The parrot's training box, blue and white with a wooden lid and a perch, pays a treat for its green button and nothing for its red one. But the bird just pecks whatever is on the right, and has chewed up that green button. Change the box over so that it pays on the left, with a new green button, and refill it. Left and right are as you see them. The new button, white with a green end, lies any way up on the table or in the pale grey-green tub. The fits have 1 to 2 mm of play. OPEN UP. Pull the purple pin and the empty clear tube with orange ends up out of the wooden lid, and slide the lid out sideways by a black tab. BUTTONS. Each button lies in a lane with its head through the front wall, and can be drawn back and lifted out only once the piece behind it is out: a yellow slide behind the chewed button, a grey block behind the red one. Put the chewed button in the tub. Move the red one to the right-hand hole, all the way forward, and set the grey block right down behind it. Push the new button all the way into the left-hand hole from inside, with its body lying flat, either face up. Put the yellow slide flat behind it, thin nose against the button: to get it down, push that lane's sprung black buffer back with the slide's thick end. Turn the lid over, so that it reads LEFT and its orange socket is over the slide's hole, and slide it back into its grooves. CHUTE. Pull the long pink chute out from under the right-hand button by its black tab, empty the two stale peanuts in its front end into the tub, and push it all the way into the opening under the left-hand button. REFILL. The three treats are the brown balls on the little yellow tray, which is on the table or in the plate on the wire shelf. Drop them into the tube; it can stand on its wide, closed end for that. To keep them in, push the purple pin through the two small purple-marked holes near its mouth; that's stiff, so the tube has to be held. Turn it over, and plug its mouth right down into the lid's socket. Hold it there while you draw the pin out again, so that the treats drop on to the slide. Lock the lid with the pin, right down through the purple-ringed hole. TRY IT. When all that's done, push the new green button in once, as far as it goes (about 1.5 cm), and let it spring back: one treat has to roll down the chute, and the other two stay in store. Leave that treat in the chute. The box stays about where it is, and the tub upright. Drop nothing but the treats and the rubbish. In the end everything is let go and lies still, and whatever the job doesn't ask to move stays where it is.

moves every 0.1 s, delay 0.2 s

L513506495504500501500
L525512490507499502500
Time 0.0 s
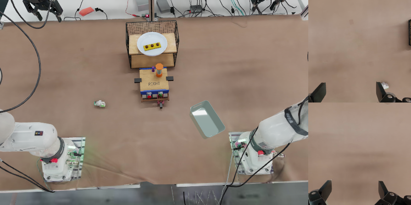C566 R632666447505600496600495508084e633599330 L377663428496600494600503495084e373597314

L537517484511499504500
L531513481509498504500
L530511475511498505494
L527510474512498506494
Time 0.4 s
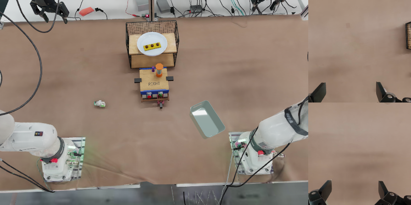C566 R632666447505600496600495508084e633599330 L384667429496600499600504495084e374596312

L529512474514498506494
L522510476512498505500
L523511476512498505500
L524511477513498505500
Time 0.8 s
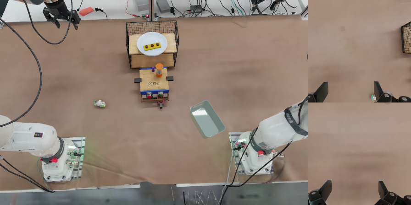C566 R632666447505600496600495508084e633599330 L396672425493599508600508496078e376595303

L529513477514497506500
L522510480512498505500
L524510479513498505495
L524510480514498504495
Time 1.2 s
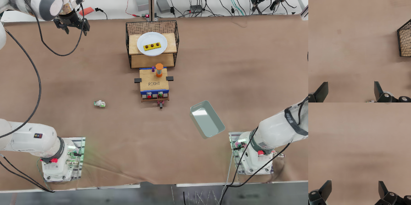C566 R632666447505600496600495508084e633599330 L406677421489598517599511499078e377594296

L528511479515498504495
L521508481512498504500
L523508481513499504500
L524508482514498503500
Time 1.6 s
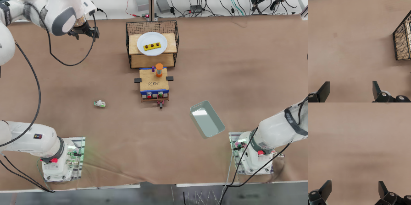C566 R632666447505600496600495508084e633599330 L416682417486595527599515501073e379594292

L529510481515498503500
L522507483513499503500
L523507482513499503494
L524507483514499503494
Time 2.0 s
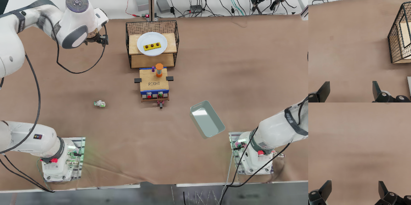C566 R632666447505600496600495508084e633599330 L426686413483592536598517503073e380594289

L529509482516498502494
L522506485513499502500
L523507486513499502500
L524508489514499501500
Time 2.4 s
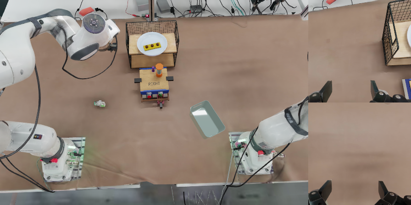C566 R632666447505600496600495508084e633599330 L436691408480587546598519506067e382595287

L529510489515499501500
L524510491512499501500
L527513491511499500494
L530515492512499500494
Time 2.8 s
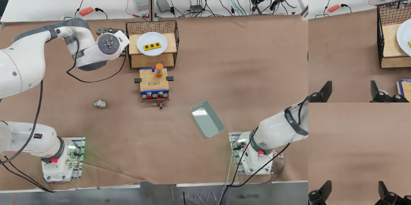C566 R632666447505600496600495508084e633599330 L445694403478580556597521509067e385595286

L535517492513499500494
L529515494509499500500
L532513494509499499500
L536511496510500499500
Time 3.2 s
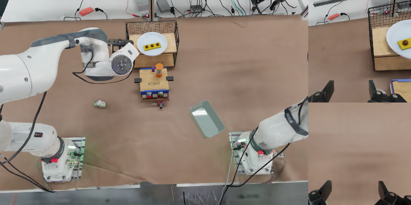C566 R632666447505600496600495508084e633599330 L454698399477573565597521511061e388595289

L541513495512500498500
L536512496509499498500
L539514494509499497500
L541515494509500496500
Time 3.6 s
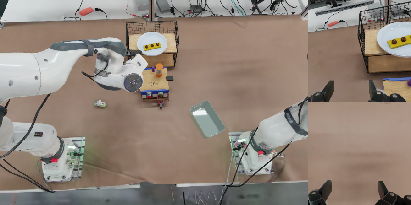C566 R632666447505600496600495508084e633599330 L463702396477565573597521513061e390596297

L546517491511500496500
L539516492508500497500
L541517490508501496500
L543517491509501495500
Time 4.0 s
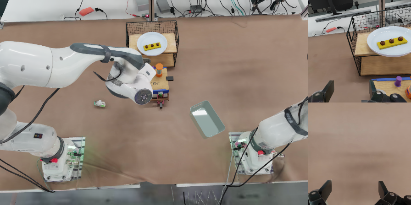C566 R632666447505600496600495508084e633599330 L472706393478557579597518514061e393599311

L546517491511501495500
L537514493509501496500
L539516492509502495500
L541515493509502494500
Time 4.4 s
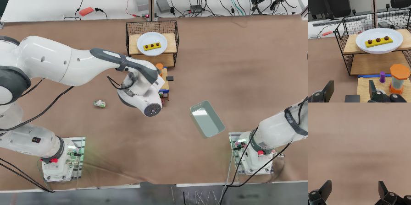C566 R632666447505600496600495508084e633599330 L483711389481550584598514514061e399605323

L542514493511502494500
L536512493509502495500
L534512493508502495500
L530510495506502495500
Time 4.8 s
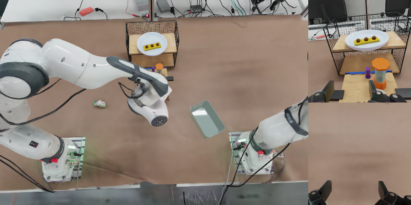C566 R632666447505600496600495508084e633599330 L493716385485544589599510512061e407612329

L527507497506502494500
L524504498506502495500
L521502499505502495500
L518501499505502496500
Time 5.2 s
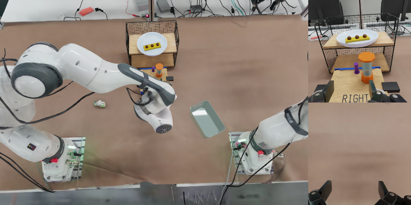C566 R632666447505600496600495508084e633599330 L501720383489540591599506510061e414617331

L516500500505501496500
L515500500505501496500
L515500500504501496500
L515501499504501497500
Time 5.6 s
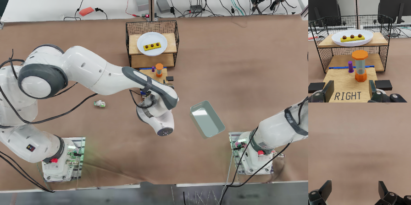C566 R632666447505600496600495508084e633599330 L504722382491538592600504508061e417620332

L513500500504501497500
L510499501504500497500
L508498502503500497500
L507497503503500498500
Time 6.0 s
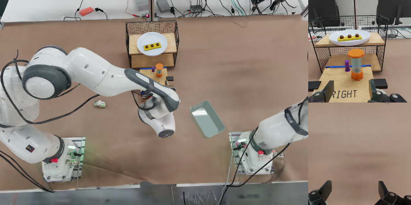C566 R632666447505600496600495508084e633599330 L507723381493537593600502507061e418621332

L507496503503500498500
L507495503503500498500
L505497501
L503499500
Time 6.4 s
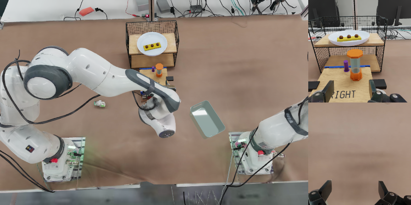C566 R632666447505600496600495508084e633599330 L507722381493536593600502507061e419622332

hold
hold
hold
hold
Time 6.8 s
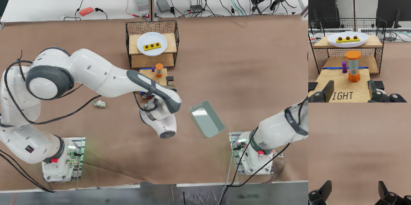C566 R632666447505600496600495508084e633599330 L509722381493534594600500507061e420623332

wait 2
L499502511508500500500
L498504521516500501500
L497509528521500501500
L498515529523500501500
L499515530520500501500
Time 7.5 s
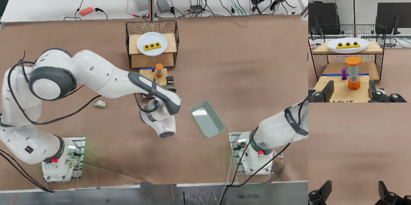C566 R632666447505600496600495508084e633599330 L508721386494524597600500507061e422625332

L500513531516499501500
L501507524510499501500
L501502523505499500500
L501497521
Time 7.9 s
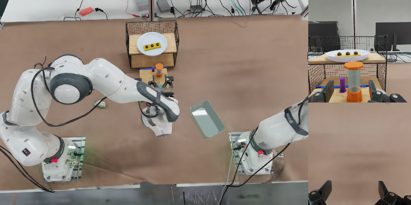C566 R632666447505600496600495508084e633599330 L507725395494503600600500506061e429634333

L500495519
L500497514
L499500513
L499502512
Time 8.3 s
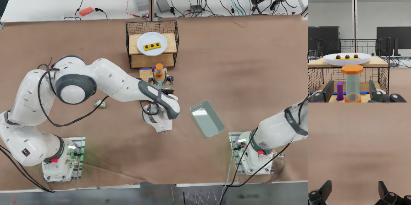C566 R632666447505600496600495508084e633599330 L507725400493498600600500507061e430637335

L499503513
L499503514497500501500
L499503515497500501500
L500504515497501501500
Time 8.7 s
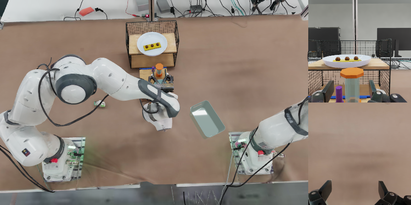C566 R632666447505600496600495508084e633599330 L506724403493497600600499507061e430637335

L500504512497501501500
L500504508497501502500
L500504505497501502500
L500504504497501502500e495500507
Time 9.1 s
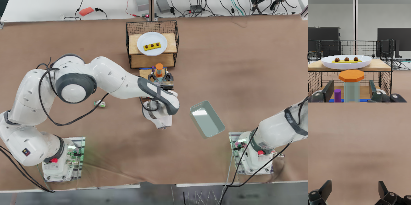C566 R632666447505600496600495508084e633599330 L506724406493497600600499507061e429637336

L500504504497501502500e495500507
L499504504497500502500
L499504503497500502460
L499503501497500502460
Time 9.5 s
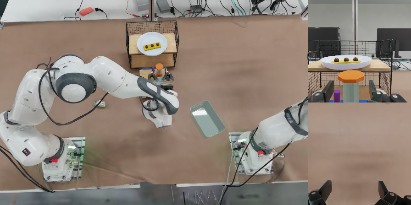C566 R632666447505600496600495508084e633599330 L506724406493498600600499507061e429637336

L500502500498500501460
L500500499499500501460
L500500498500500501471
L500500498500500500473
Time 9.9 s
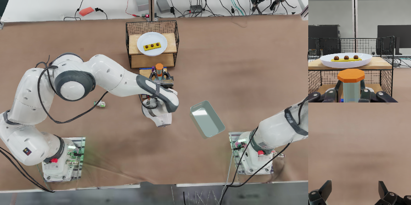C566 R632666447505600496600495508084e633599330 L506725407493500600600500507029e428637337

L500500499501500500473
L500500499501500500473
hold
hold
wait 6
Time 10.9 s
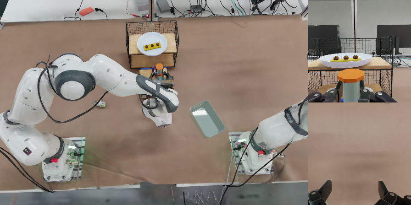C566 R632666447505600496600495508084e633599330 L506725407493500600600500507027e428637338

hold
R485500500500505500494 L499491499
R470500501501510501494 L499482499
R456500501501515501494 L499473499
R461500501501512501500 L499473500
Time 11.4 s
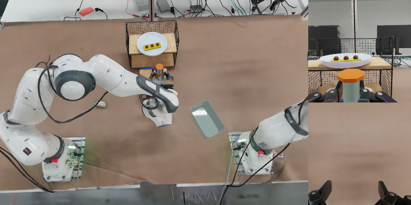C566 R631666447505600495600495506081e633599330 L506725407493500600600501507027e428637338

R459500502502513502494 L499465499499501502490
R459500503502514502494 L497460498499503505490
R454500503502517503494 L495457497498504507490
R463500503502513502500 L492465498498503505490
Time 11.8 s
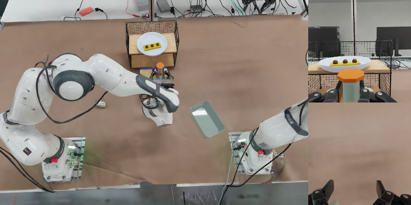C566 R620666446504600495600495494075e631599330 L508721407493499600600501507027e427635337

R461501503502513502494 L489468497498505508490
R459501504501515503494 L487471495498507512490
R453501504501517503494 L486472492498508515490
R463500504501513502500 L487474494498507511490
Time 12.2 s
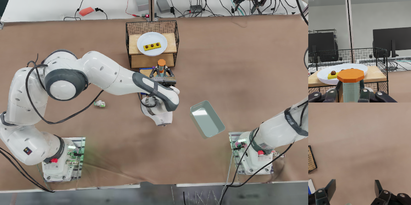C566 R608666446503600496598497480069e629599330 L509713406497498600600507503027e424629335

R461499506501513502494 L487475489499508512490
R458498507502515502494 L486478485500509513490
R452498508502517503494 L486479481501510515490
R461498507501513502500 L487481485501508511490
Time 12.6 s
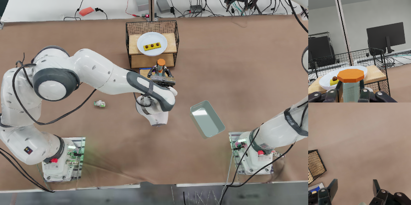C566 R597666445501600496594498467063e628599330 L508709403503500600598519497027e420623332

R460498507501513503495 L487482484502509512490
R458497508501515503495 L487483484502510513490
R452497509501517503495 L487484481502511515490
R461497508501513502500 L487484486502508511490
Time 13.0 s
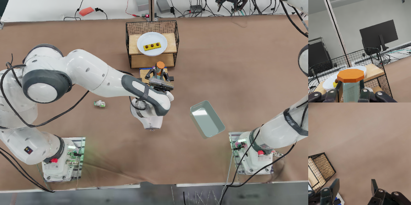C566 R586666445499600497589499454057e625600331 L506708397511500599595531490027e417618329

R458498508501514502493 L486483485503508511490
R456498508500515503493 L487484484503509513490
R451497508500517503493 L487486481503511515490
R461497508500513503500 L488485486503508511490
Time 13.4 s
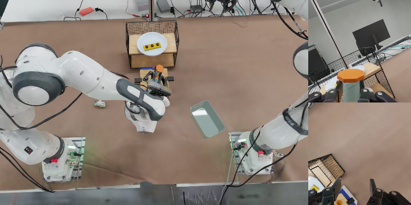C566 R574666445498600498582501443051e622601333 L505707392518500598589542484027e415614325

R459497508500513503494 L486485485504508511490
R456498508500515503494 L486487484504509512490
R450497508500517503495 L486489481505510514490
R459497507500513503500 L487488485504508511490
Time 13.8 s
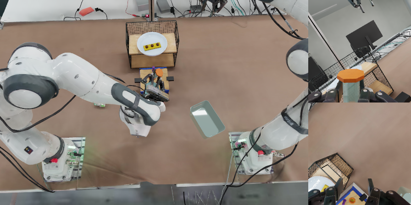C566 R563666445496600498573502432045e619603336 L504708387526500597582553478027e412611322

R457498507500513503494 L487490485505508511490
R456498507500515503494 L488493485505509512490
R450497507500517503494 L488496483506510513490
R459497507500513503500 L489494488505508510490
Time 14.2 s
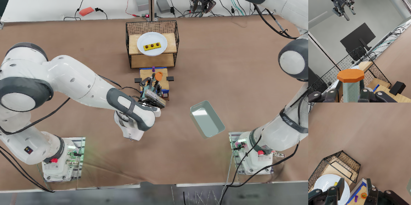C566 R551667445494600499563503423039e615605339 L502709381533501594573563474027e411609320

R457499507500513503500 L490497491506508510490
R456501507499515503500 L491500493507508512490
R451502507499517503500 L491504494508509513490
R460501505499513503500 L491502498506507510490
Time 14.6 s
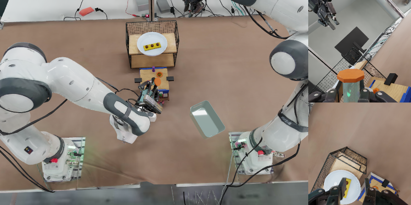C566 R540667445492600500552504415036e610608342 L501712377541501591563572471027e410609319

R459505505499513503500 L492505500507507510490
R458508505498515503500 L494509500507507511490
R453511505498517503500 L494513500508508512490
R462508505499513503500 L495511500506506510490
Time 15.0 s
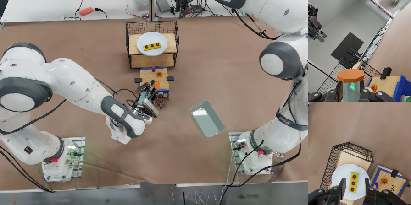C566 R528669445491600501540504408036e604612345 L500715375548501588552580471027e410609320

R463515505499513503500 L495507501512503517490
R465521505499514503500 L497501502518501525490
R462526506499517504500 L498496502523501531490
R470520505499513503500 L499494503517500523490
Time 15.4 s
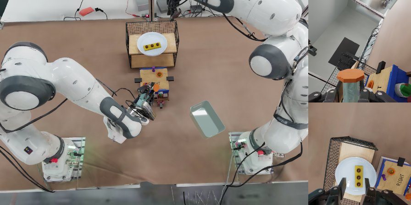C566 R518673445489599501527503404036e599617348 L499720374553501585538589475027e411610321

R475525505499513503500 L498494504518500524490
R479530505499515504500 L498493505520499527490
R480536505499517504500 L498493506524499532490
R486529503499513503500 L498492506518499523490
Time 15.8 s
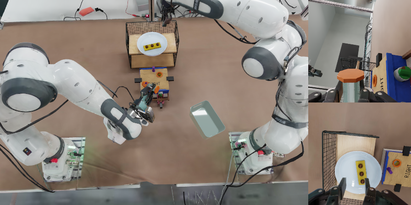C566 R510682445487599500514502401036e595621350 L500721373554502584510599492027e412610320

R487532501499514502500 L498492507519499524490
R488533500499515503500 L498491507520498527490
R488534499499515503500 L498491507521498529490
R490530498499513503500 L499491507518498523490
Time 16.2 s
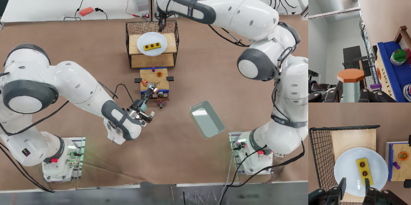C566 R506692446485599501500501400036e593624351 L499721373555501584481598511027e413610319

R493526498499509502500 L498491507516498521490
R496522499500506502500 L498491507514498519490
R497518499500504501500 L498491507513498517490
R498515499500503501500 L498491507511498514490
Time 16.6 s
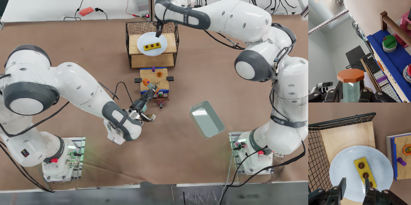C566 R503702446484599502490500401036e591625351 L499721373555501583457586528027e414610318

R498512499 L498491507510497512490
R497510499 L498491507508497510490
R497510499 L498491507508497509490
R497510499 L498491508507497509490
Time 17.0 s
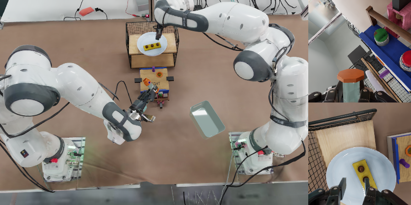C566 R503707446484599502489500401036e591626351 L499721373556501583444575536027e414610318

R497510499 L498491508507497508490
R497508499 L498491508505497506490
R497505499 L498491508515497520490
R497502499 L498491508525497535490
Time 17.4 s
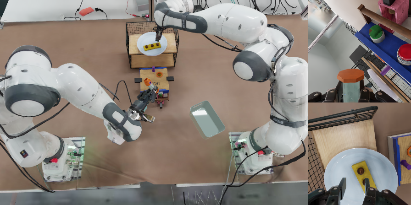C566 R503710446484599502489500401036e591627351 L500721373556501583438567541027e415610317

R497500499 L498491508533497546490
R497500499 L498491507536497550490
L497492507525497535490
L497492507514497520490
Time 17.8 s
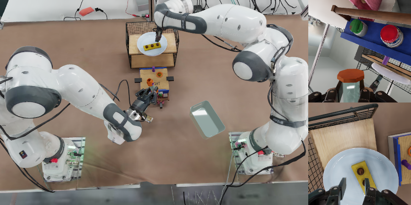C566 R503710446484599502488500401036e590627351 L500721373556501583420529553027e415611316

L497492507506497508490
L496492508502497504490
L496492508501497502490
L496492508501497501490
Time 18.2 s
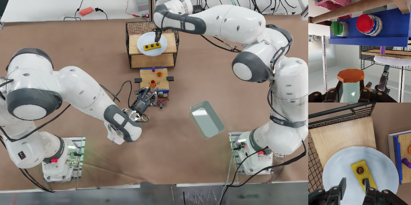C566 R502711446483599502487500401036e590627351 L500721373556500583417501556027e416611315

L497492506500497500490
L498493504
L498494501
L499495500
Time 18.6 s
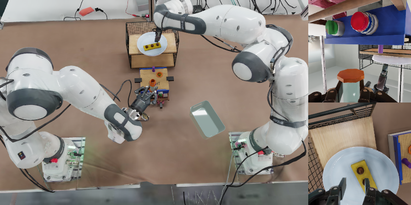C566 R502711446483599502487500401036e590627351 L499720375554500584416500554027e416611315

L498496500
L498499500
L497501500
L497502500
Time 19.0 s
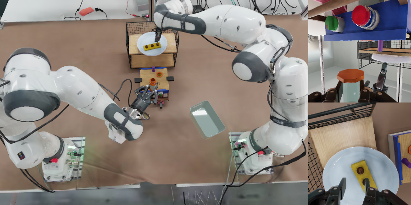C566 R502711446483599502487500401036e590627351 L500718375553500585415500553027e415610314

L497502499
L497502499
L498502499
hold
hold
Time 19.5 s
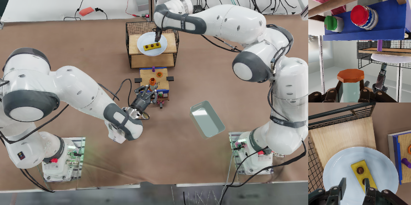C566 R502710446483599502487500401036e590626351 L499719375553500585415500553027e415610314

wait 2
R500501499500503500500
R500502497500506500500
R499503496500509500500
R499504495500511500500
